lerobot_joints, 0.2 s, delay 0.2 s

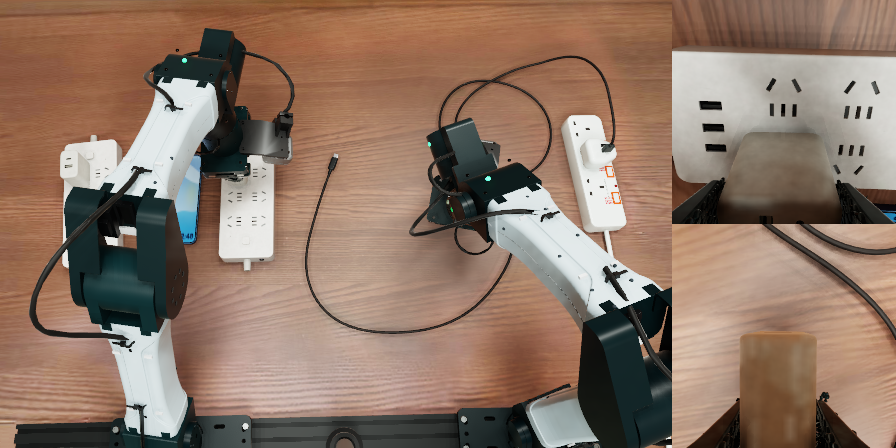R joints 20 94 59 -39 13 30, 331 -173 78, 30 -12 -94, -23 -97 5, 27. L joints -9 124 100 -65 2 80, 414 173 74, 1 -3 -100, -100 0 -1, 47. Camera 47 29 905, 30 -1 -95, -3 -100 0
{"right_j1.pos": 19.9, "right_j2.pos": 94.2, "right_j3.pos": 58.7, "right_j4.pos": -38.9, "right_j5.pos": 12.5, "right_j6.pos": 30.3, "right_grip.pos": 30, "left_j1.pos": -9.4, "left_j2.pos": 124.5, "left_j3.pos": 100.2, "left_j4.pos": -64.9, "left_j5.pos": 1.7, "left_j6.pos": 80.3, "left_grip.pos": 53}

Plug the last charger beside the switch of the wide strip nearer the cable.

{"right_j1.pos": 19.8, "right_j2.pos": 91.8, "right_j3.pos": 61.3, "right_j4.pos": -39.3, "right_j5.pos": 12.3, "right_j6.pos": 30.3, "right_grip.pos": 0, "left_j1.pos": -9.5, "left_j2.pos": 125.2, "left_j3.pos": 100.8, "left_j4.pos": -65.5, "left_j5.pos": 1.3, "left_j6.pos": 79.9, "left_grip.pos": 4}
